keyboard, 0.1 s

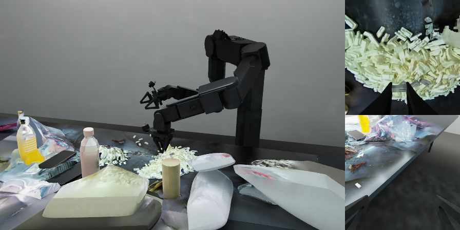R -161 685 2049, -87 39 -31, -34 -2 94, 99. L -43 728 1535, -1 100 2, 49 -1 87, 20. Camera 811, 0 34 94, 100 0 0

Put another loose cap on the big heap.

L> d1 f5 s1 x4
